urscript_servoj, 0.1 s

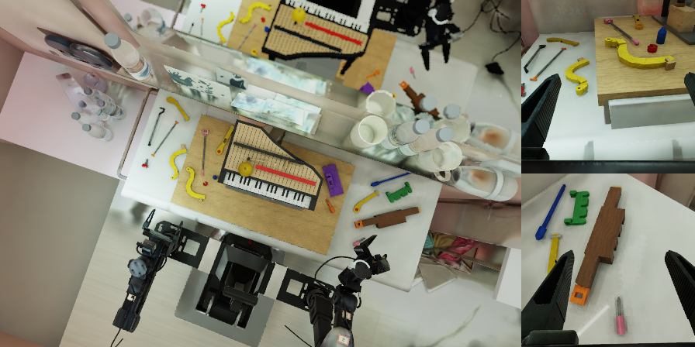R joints -1 73 -33 -10 -30 26, 298 -412 150, 74 -52 -43, -61 -78 -12, 74. L joints 1 1 -1 -3 -3 2, 122 325 125, 100 -5 2, -5 -100 -1, 101. Camera 329 46 1296, 6 2 -100, 36 -93 0
servoj([-0.0175, 1.2752, -0.5843, -0.1808, -0.5241, 0.4517]) # right
rq_move(69) # right
servoj([0.0149, 0.0091, -0.0246, -0.0451, -0.0474, 0.0339]) # left
rq_move(0) # left

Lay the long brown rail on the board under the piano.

servoj([-0.0202, 1.4325, -0.6565, -0.1904, -0.5685, 0.4901]) # right
rq_move(70) # right
